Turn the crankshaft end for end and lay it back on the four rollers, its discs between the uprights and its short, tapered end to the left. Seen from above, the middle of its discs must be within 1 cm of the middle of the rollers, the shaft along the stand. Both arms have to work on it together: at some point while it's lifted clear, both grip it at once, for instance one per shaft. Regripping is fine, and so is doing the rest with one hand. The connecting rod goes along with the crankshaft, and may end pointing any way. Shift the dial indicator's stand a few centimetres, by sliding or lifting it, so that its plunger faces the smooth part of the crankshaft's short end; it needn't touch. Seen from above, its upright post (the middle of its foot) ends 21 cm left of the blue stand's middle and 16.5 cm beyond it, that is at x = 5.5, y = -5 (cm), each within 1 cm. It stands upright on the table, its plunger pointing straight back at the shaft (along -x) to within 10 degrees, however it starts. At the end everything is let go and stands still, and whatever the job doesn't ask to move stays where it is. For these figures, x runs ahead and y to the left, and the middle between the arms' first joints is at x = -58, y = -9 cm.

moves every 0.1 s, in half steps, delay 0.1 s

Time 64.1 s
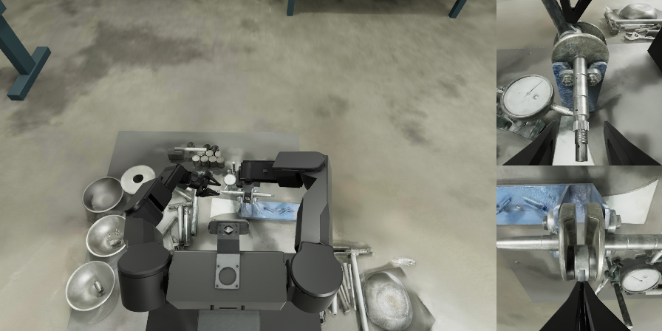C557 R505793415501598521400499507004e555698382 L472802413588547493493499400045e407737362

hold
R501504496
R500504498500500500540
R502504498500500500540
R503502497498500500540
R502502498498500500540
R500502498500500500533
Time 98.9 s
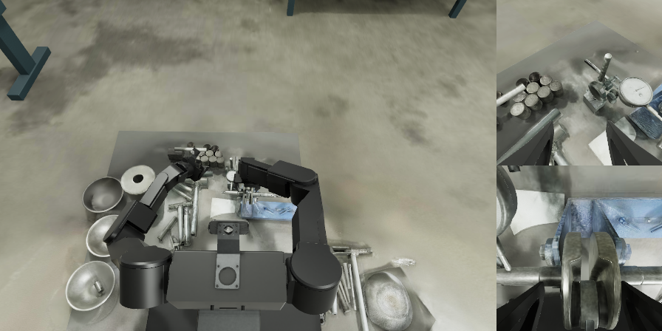C557 R503803412500598483600499494073e551716378 L455785437554557561575500434050e391747341

R500486500
R499468504
R499438512
R497410524
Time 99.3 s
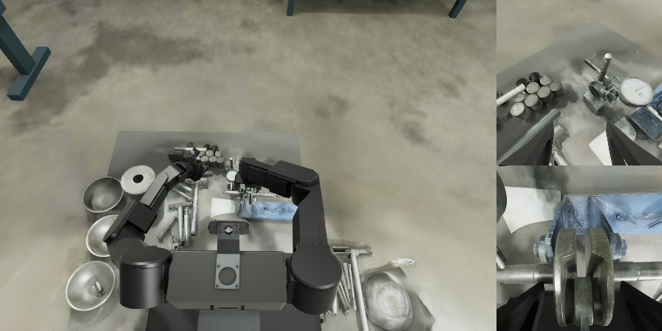C557 R505802411501598480600498492073e552715378 L455785437554557561575500434050e391747341

R514394528505496503500
R532398521505496503500
R559412509
R573418504
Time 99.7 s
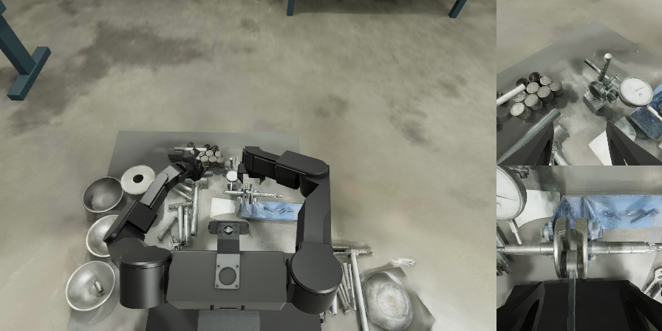C557 R510785414500598482600499493073e560704380 L455785437554557561575500434050e391747341

R559432501
R543444501
R512466501
R494480499
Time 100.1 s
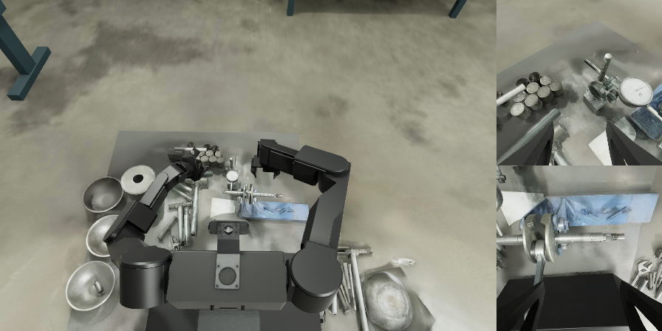C557 R522775415500598482600498492073e572697378 L455785437554557561575500434050e391747341

R487488501
R487488501
R489488502
R491488502
R493488503
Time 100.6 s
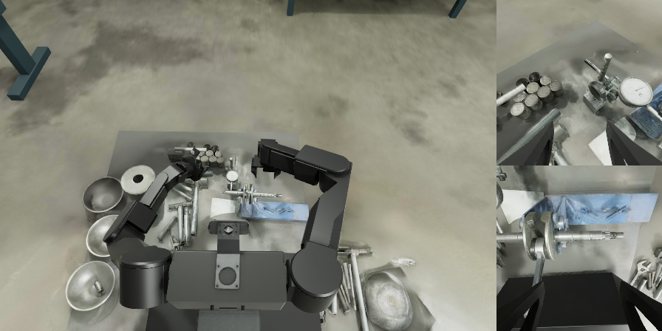C557 R522775414500598482600499492073e572696378 L455785437554557561575500434050e391747341

R493492503
R494496501
R494498499
R496498499
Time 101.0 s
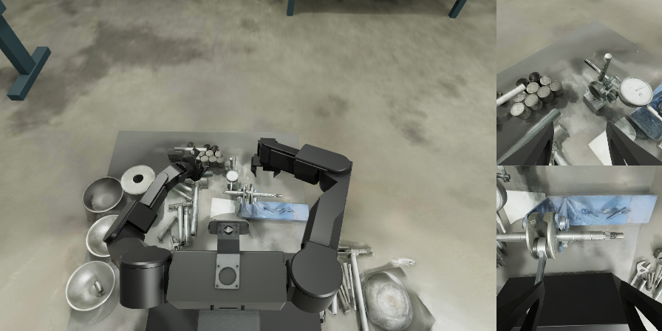C557 R522773415500598483600499493073e572695378 L455785437554557561575500434050e391747341

hold
hold
hold
hold
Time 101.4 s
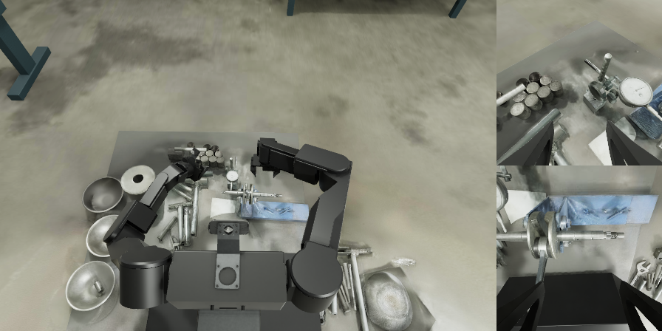C557 R522773415500599483600499493073e572695378 L455785437554557561575500434050e391747341

hold
hold
hold
hold
